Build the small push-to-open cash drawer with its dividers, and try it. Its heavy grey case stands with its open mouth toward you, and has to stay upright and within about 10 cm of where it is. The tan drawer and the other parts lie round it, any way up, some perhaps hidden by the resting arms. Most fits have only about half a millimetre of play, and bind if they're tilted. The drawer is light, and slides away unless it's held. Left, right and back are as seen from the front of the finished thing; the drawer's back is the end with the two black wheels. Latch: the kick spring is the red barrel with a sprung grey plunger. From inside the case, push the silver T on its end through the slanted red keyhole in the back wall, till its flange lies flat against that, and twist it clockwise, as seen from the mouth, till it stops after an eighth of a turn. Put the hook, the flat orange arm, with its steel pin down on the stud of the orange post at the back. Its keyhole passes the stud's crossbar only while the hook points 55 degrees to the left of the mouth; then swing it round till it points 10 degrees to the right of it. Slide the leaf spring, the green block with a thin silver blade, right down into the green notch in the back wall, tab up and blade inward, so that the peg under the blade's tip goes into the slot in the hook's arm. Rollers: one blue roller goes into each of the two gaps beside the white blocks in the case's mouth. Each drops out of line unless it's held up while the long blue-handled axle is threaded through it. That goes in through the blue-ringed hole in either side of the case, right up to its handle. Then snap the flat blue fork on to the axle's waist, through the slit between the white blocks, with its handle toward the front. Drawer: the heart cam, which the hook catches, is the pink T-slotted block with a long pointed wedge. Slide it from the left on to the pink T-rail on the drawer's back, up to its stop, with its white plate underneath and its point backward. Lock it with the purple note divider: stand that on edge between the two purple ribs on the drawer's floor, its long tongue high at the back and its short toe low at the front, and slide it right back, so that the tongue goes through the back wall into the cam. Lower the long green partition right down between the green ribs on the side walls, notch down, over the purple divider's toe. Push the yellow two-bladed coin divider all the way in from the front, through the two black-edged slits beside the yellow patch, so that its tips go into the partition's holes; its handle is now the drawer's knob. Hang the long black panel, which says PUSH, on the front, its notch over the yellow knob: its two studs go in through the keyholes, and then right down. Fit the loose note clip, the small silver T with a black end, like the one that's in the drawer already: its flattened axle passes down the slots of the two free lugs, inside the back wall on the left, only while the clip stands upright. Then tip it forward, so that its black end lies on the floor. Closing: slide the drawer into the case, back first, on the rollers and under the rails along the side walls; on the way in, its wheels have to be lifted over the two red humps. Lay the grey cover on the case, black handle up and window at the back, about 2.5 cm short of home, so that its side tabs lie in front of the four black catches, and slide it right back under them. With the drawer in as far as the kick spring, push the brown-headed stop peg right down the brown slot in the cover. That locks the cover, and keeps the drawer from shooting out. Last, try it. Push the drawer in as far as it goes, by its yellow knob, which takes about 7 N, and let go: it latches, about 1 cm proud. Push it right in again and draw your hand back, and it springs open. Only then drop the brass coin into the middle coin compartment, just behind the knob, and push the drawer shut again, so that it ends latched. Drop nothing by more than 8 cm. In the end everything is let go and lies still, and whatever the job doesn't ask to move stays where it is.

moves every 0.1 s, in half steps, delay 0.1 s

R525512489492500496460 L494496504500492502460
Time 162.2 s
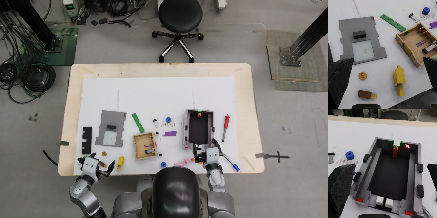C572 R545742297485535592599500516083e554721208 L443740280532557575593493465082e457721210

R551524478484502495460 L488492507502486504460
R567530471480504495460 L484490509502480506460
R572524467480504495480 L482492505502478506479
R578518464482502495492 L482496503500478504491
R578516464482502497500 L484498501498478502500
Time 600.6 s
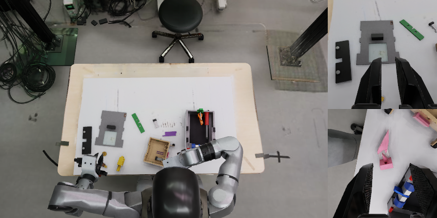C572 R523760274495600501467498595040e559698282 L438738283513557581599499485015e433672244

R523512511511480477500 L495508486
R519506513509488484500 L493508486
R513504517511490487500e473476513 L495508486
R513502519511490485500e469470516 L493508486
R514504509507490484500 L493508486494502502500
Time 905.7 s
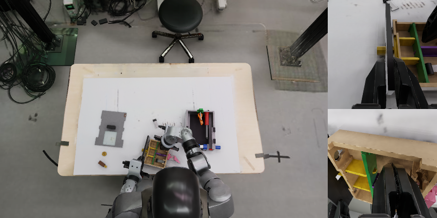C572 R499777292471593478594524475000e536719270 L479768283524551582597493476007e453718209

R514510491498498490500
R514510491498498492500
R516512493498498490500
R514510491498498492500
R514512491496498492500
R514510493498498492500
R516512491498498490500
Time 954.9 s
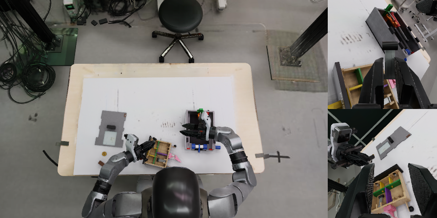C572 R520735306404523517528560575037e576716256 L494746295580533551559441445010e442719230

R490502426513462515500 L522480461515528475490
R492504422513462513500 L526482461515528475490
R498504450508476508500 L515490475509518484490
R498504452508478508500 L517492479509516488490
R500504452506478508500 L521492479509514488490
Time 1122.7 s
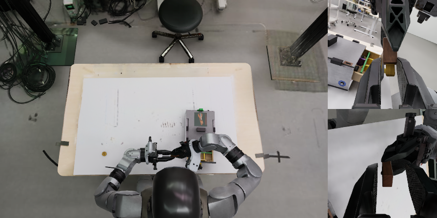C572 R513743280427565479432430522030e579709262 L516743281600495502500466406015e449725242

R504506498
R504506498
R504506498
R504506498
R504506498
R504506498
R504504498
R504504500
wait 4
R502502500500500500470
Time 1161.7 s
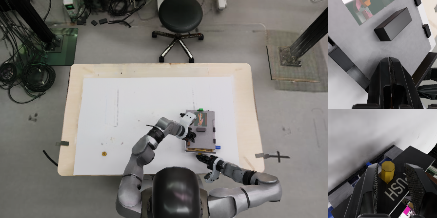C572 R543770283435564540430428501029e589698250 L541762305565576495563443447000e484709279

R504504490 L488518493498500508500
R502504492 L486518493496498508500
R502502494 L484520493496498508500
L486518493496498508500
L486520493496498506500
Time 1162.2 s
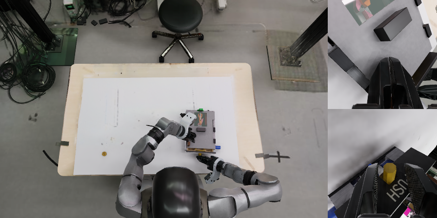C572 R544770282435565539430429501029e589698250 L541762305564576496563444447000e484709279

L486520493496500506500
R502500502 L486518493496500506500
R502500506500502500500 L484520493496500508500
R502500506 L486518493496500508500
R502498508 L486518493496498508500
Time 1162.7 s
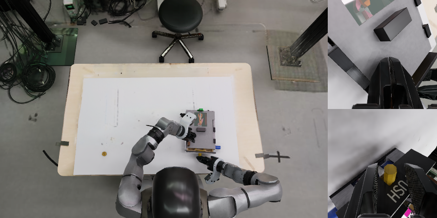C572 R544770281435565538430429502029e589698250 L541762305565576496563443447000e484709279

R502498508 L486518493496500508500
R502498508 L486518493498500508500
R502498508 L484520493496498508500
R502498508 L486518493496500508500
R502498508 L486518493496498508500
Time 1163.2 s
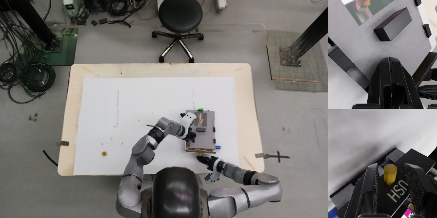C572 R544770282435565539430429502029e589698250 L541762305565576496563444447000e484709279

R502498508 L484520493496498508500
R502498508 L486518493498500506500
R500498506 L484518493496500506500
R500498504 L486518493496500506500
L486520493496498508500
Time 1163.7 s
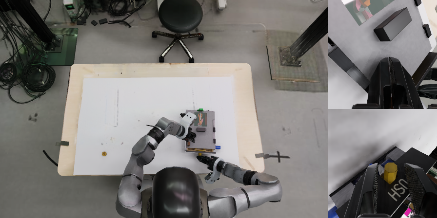C572 R544770282435565539430429502029e589698250 L541762305565576496563443447000e484709279

L484520493496498508500
L486518493496500508500
R500500502502500500471 L486518493496500508500
R500500502500500500471 L484520493496500508500
R500500502500500500484 L486518493498500508500
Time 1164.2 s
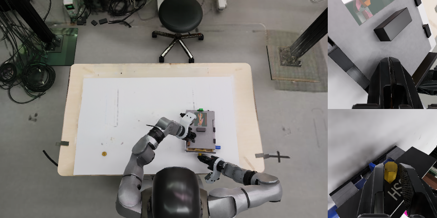C572 R544770282435565539430429502015e589698250 L541762305565576495563443447000e484709279

R500500500500500500487 L486518493498500508500
R500500500500500500487 L486518493498500508500
R500500500500500500487 L486518493496498506500
L486518493496498506500
L486518493496498506500
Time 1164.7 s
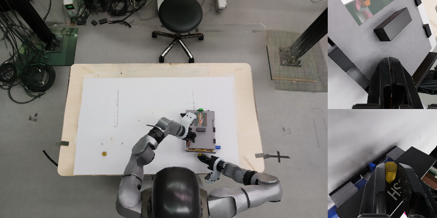C572 R544770282435565539430429501013e589698250 L541762305564576496563444447000e484709279

L484520493496498508500
L484520493496500508500
L484520493496500508500
L486518493496500506500
L486518493496500508500
L486518493498500508500
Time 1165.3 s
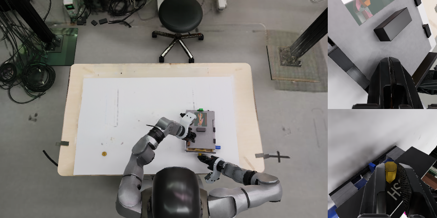C572 R544770282435565539430429501013e589698250 L541762305565576495563443447000e484709279

L484520493498498508500
L486518493498498508500
L486518493496498506500
L484520493496498508500
L484520493496498508500
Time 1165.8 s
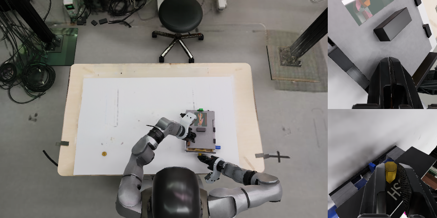C572 R544770282435565539430429501013e589698250 L541762305564576496563444447000e484709279

R500500506 L484518493496500506500
R500498510 L484520493496500506500
R501498514 L486520493496500506500
R501496518 L486518493496498508500
R501496522 L486518493496498508500
R501496524 L486518493496498508500
R501494528 L486520493496500508500
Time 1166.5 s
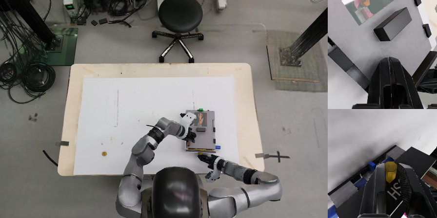C572 R544770283435566537430429502013e589697251 L541762305565576496563444447000e484709279

R501494528 L484520493496500508500
R501492528502502500490 L484520495496498508500
R501492530 L486518493496500508500
R501492526 L486518493496500508500
R501494522 L484518493498500508500
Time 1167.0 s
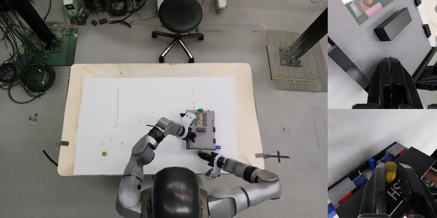C572 R544769285434567536430429503013e589697252 L541762305565576495563443447000e484709279

R501494522506502500490 L486518493498500508500
R501494522508502500490 L486518493498500508500
R501494522508502500490 L486518493496498506500
R499494522508502500490 L486518493496498506500
R501494522508502500490 L486518493496498506500
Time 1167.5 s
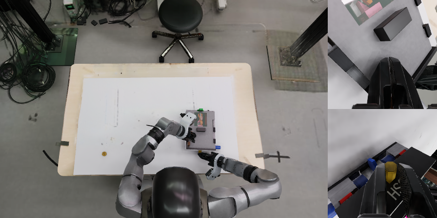C572 R544769285434567535430429503013e589697252 L541762305565576496563444447000e484709279

R501494522508502500490 L486520493496498508500
R501494522508502500490 L486520493496498508500
R501494522508502500490 L486518493496500508500
R499492522508502500490 L486518493496500506500
R499492522508502500490 L486518495496500506500
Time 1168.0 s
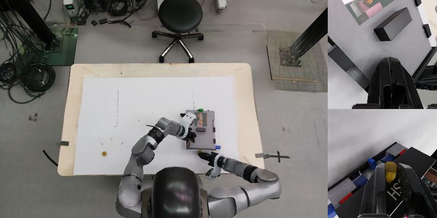C572 R544769285434567535430429503013e589697252 L541762305565576496563443447000e484709279

R501494522508502500490 L486516495498500508500
R501494522508504500490 L486518495498500508500
R501494522508504500490 L488516495498500508500
R499492522508502500490 L486518495498500508500
R501494522508502500490 L486518493498500508500
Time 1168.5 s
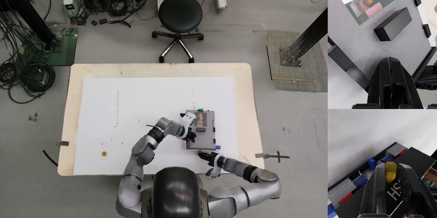C572 R544770285434567535430429503013e589697252 L541762305565576496563443447000e484709279

R501494522508504500490 L488518495498500508500
R501494522508504500490 L486518495498500508500
R498498496510502500517 L486518495496498508500
R497502470514502499517 L486516495498500508500
R494504452514500499513 L486518495498500508500
R494504454514500499500 L488518493498500508500
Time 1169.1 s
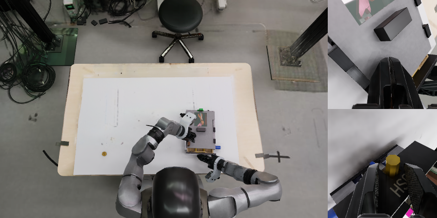C572 R544770281435566538430429503028e589698250 L541762305565576496563443447000e484709279

R494502466512500499500 L486518495498500508500
R495498480510498500500 L486518495498500508500
R493498482508498500500 L486518495498500508500
R493500482508498502500 L488516495498500508500
R493500482506498502500 L486516495498500508500
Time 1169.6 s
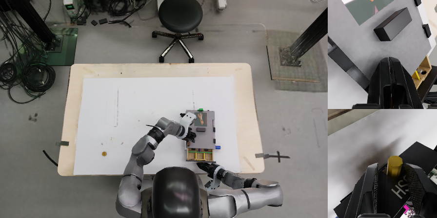C572 R544771275436564542429429499029e590699246 L541762305565576496563443447000e484709279

R491504476 L486518495498498508500
R493506472500498500500 L486518495498500508500
R491506470 L488516495498498506500
R491504470 L486518493496498506500
R491504474500496502500 L486518493496500506500
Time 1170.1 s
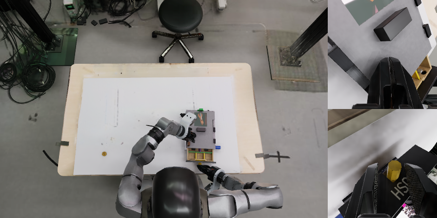C572 R544772272437563545429430497029e590700244 L541762305565576496563443447000e484709279

R491502478 L486518493496500506500
R491502482 L486518495496500508500
R493504484 L488516495498500508500
R493504484 L486518495498500508500
R493504484 L488516495498500508500
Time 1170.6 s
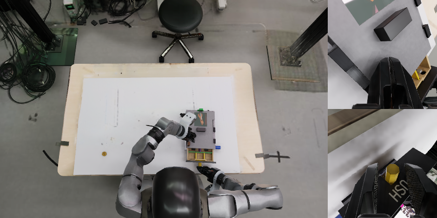C572 R544771271436562545429430496029e590700243 L541762305565576495563443448000e484709279

R493504484 L486518495498500508500
R493504486 L486518493498500508500
R495502488 L486518495498500508500
R498500492 L488518495498500508500
R498500494 L486518495498500508500
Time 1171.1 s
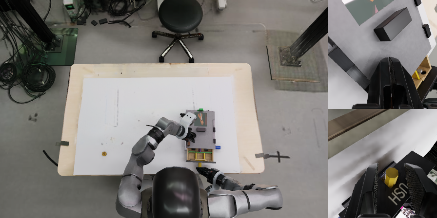C572 R543772270436562544429429496029e590700243 L541762305565576496563443447000e484709279

R498500496 L486518495498500508500
R498500494 L486518493498500508500
R498500494 L486516495498500508500
R498500494 L486518495498500508500
R498500496 L486518495498500508500
R498500496 L486518495498500508500
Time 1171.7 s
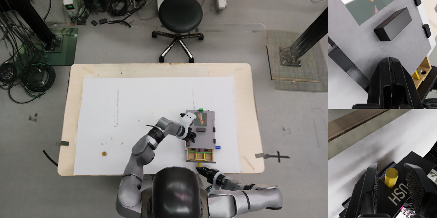C572 R543772270435562544429429496029e590700243 L541762305565576496563443447000e484709279

R498500496 L486518495498500508500
R498500496 L488516495498500508500
R498500496 L488516495498500508500
L486518495498500508500
L486518495498500508500
L486518495498500508500
L486516495498500508500
R512488491 L492502494498500504500
R525476483 L496488496500500502500
R537464480498504504500 L494470496
R539460484498508508500 L494452498500502494500
R528472493498508506500 L504458498500502492500
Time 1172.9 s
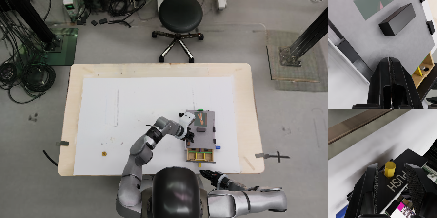C572 R548768266434562543430428497029e591695242 L539761305562578496565446447000e482709279

R512488499498506502500 L508474496500502492500
R504498502 L506490496
R506500502 L510492496
R508502502 L506494498
R508502502 L506494500
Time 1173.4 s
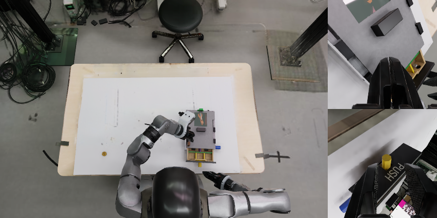C572 R549765265434560544432427499029e592692241 L539757305564577496564445446000e480709279

R506502504 L506494500
R506502504 L504494500
R506502502 L506494500
R506500502 L506494498
R506500504 L506494500
R508502504 L506494500
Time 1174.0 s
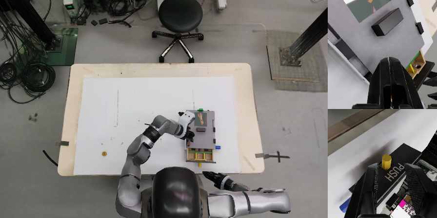C572 R549765265434561544432427499029e592692241 L539757305564577496564444447000e479709279

R508502504 L506494500
R508502504 L506494500
R514496505494512506500 L476486497500498500539
R521492511491522514500 L448478494502496502539
R521494511491522514500 L453474490502500498529
R523494511491522512500 L457478488502500496509
R523492511489522515500 L443490489502498500500
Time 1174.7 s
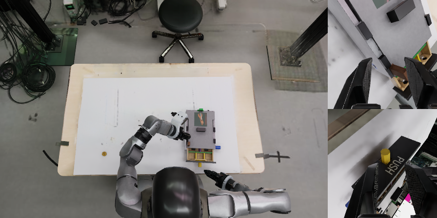C572 R550763266433557548439421508029e592692241 L530756305562579498567447448037e472712277

R525492511489524515500 L435494489502496502500
R525492511489524515500 L435494489504496502500
R525490513489524515500 L433494489504496502500
R525492511489524515500 L434496491504496502500e437492477
R523492511487524515500 L437496491506496502500e439484477
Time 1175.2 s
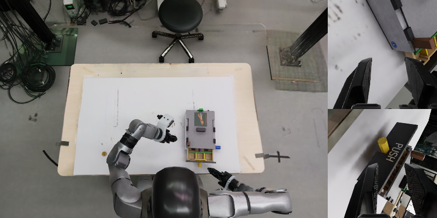C572 R553761268434552554452415523029e592690241 L513757303558582502571451450037e460714272

R525490513487526515500 L434502491506496502500
R525490511489524515500 L439504487504496502500
R525492511489524515500 L437504491504496504500
R525492513489524517500 L432504493506496506500
R525492511489524515500 L434502495506496506500
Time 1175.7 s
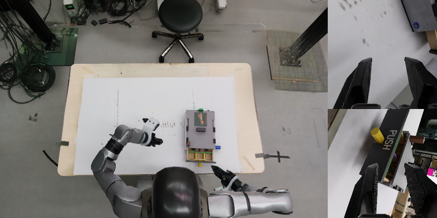C572 R556759269436549559468413537029e592689241 L497759300553585506575456451037e448711266

R525490513489524515500 L430504495506496506500
R525490513489526515500 L428506493506496508500
R525490511489524515500 L430506495508496508500
R525490511489524517500 L430504493508498508500
R527490511487524517500 L426506492508498510500
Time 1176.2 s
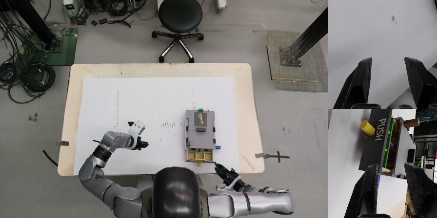C572 R559757271440546565487414549029e592688241 L481761297547588510579463452037e439706259

R525490513489524515500 L428506491507500512500
R525490513489526515500 L429508489507500512500
R527490513489526515500 L423508488507500514500
R527490511489524515500 L423508488505500514500
R527490511489524515500 L425506488505502514500
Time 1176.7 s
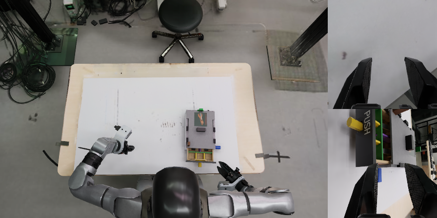C572 R562754273445544571507418557029e592687241 L465764293539591513582472451037e434700252

R527490511489526517500 L419508484505502516500
R525490511489524515500 L417508484505502516500
R526490509487524515500 L421508484503504516500
R526490509487524515500 L415508482503504520500
R526492509487524515500 L415510480501504522500
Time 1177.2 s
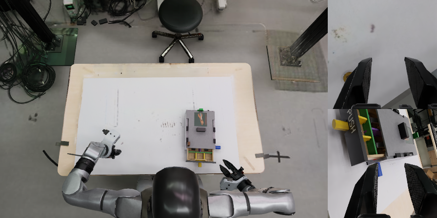C572 R565752274450543575527426561029e592686241 L449766289529595514583482448037e431695247

R527492511487526517500 L415514480501508526500
R529490511487528517500 L413518480499512530500
R526490509489524515500 L423516482497510528500
R527488511489526515500 L449508488497506518500
R529488511485530519500 L470502493498502508500
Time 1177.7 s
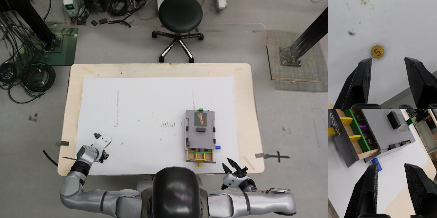C572 R568750276457544579548437561029e592685241 L435769285515598512581495442037e430693245

R533486512483534523500 L482498497
R531484513483536525500 L486498499
R531484515483536525500 L486498497
R531484515483536525500 L486498497
R531484513483536525500 L486498495
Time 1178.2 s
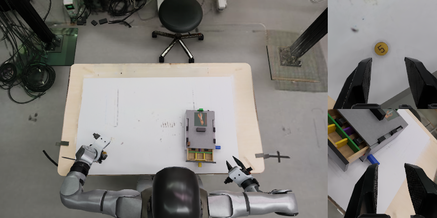C572 R573747278467548582571455555029e592682241 L434769285514598512580496441037e430693245

R533482512483536525500 L486498497
R531482513483536525500 L486498497
R531484515483536525500 L484498497
R529484515485532523500 L486498497
R529486513489530521500 L486498497
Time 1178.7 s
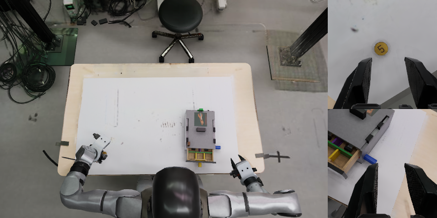C572 R577744280477554581589478539029e592678240 L434769285514598512580496441037e430693245

R525488511491524516500 L486498497
R518492509496516508500 L486498497
R518492509496514506500 L486498497
R516492507494514508500 L488498497
R518490507492518510500 L492498498
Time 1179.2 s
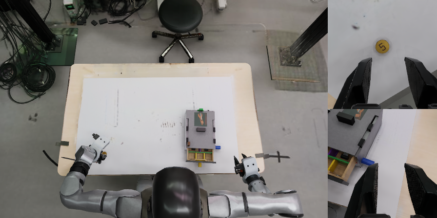C572 R580742281482557580596491527029e591675240 L433770285513599511581496441037e430693245

R520492507492518510500 L496498500
R516496505494514506500 L496498502
R514498503496508500500 L496498500
R510498504 L496498500
R510496504
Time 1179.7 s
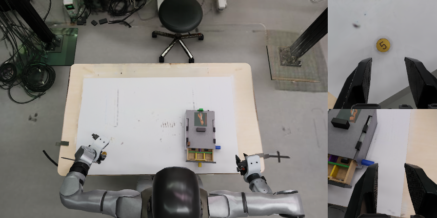C572 R581741282486560579598499519029e590672240 L432770285513599511581496441037e430693245

R510496506 L496498502
R510496506 L496498502
R510496506
R510496506
R510496506
R510496506
R510496506
R508496506
R508498504
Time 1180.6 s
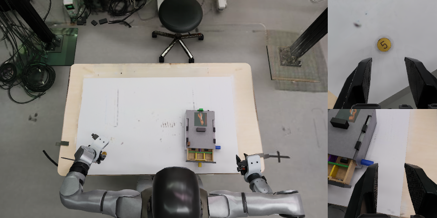C572 R582740282486560579598499518029e590671240 L432769285512599511581497441037e430694245

R504498502
R504498502
R504498502
R504500502
R504500502
R504500502
R504498502
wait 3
L500516504500496502500
L500530506500492502500
L498530504500492502500
L496528498498494502500
L496526500
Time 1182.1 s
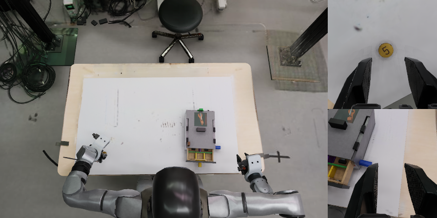C572 R582740282487560579598498518029e590671240 L432773286511599512583497444037e431697246

L498526502500496502500
L498520500
L500518500
L502518500
L504516500
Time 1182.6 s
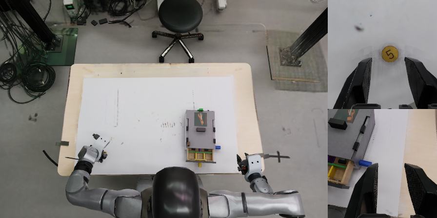C572 R582740282487560579598498518029e590671240 L431777287510599513584499446037e432700247

L504516500
L504516500
L504514500
L504508498
L506506498
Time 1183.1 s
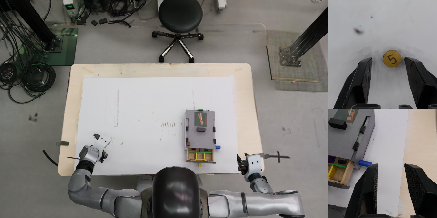C572 R582740282487560579598498518029e590671240 L431780287509599513584499446037e433702248

L506504498
L504504498
L504504498
L506504498
L506504496
L506504496
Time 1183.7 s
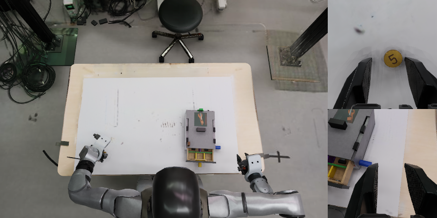C572 R582740282487560579598498518029e590671240 L431780287509599513584499446037e433702248

L506504496
L506504496
L506504496
L506504496
L506504496
L508506494
L510508494498504496500
L508506496
L506506496
L506506496
L506504498
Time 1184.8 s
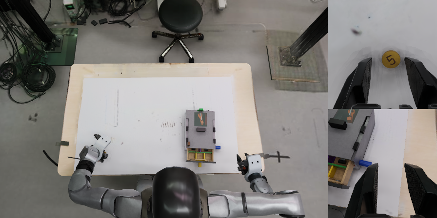C572 R582740282487560579598498518029e590671240 L432780287510599513584498445037e433702248

L508504498
L508506498
L506506498
L506506496
L506504496
L508506498
L506506496
L506506496
L506504496
L504506496
L506506496500502500462
L506506496500502500462
